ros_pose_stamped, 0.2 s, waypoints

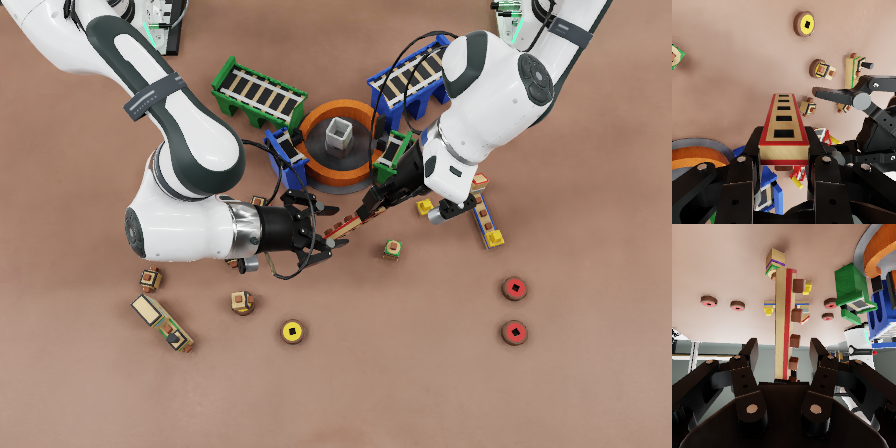R 573 12 224, -22 78 -59, -96 -27 1, 58. L 553 71 255, 19 -56 -81, 45 -69 57, 32. Camera 859 22 1059, -33 -1 -94, 0 100 -1
right_pose: {position: {x: 0.5727, y: 0.0118, z: 0.2239}, orientation: {x: -0.708, y: 0.540, z: 0.364, w: 0.273}}
right_gripper: {position: 0.0579}
left_pose: {position: {x: 0.5528, y: 0.0713, z: 0.2551}, orientation: {x: 0.918, y: 0.250, z: 0.020, w: 0.308}}
left_gripper: {position: 0.0320}

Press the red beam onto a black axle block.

right_pose: {position: {x: 0.5742, y: 0.0033, z: 0.2186}, orientation: {x: -0.717, y: 0.540, z: 0.352, w: 0.266}}
left_pose: {position: {x: 0.5404, y: 0.0941, z: 0.2553}, orientation: {x: 0.817, y: 0.454, z: -0.069, w: 0.348}}
left_gripper: {position: 0.0001}
